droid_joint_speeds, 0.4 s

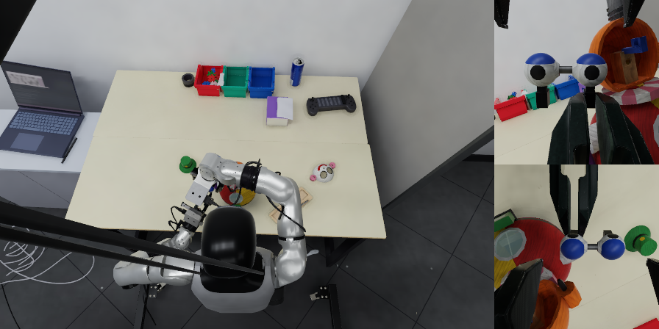R joints -126 -20 81 18 27 11 77, 255 102 232, 10 22 -97, 40 88 24, 70. L joints -3 64 -48 -25 -14 -36 37, 249 104 171, 84 -47 28, -41 -88 -24, 7. Camera -110 -47 1058, 47 3 -88, 2 -100 -2

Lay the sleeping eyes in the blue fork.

[0.06, 0.08, 0.05, 0.00, -0.03, 0.04, -0.09, 0.16, 0.00, 0.00, 0.00, 0.00, 0.00, 0.00, 0.00, 1.00]
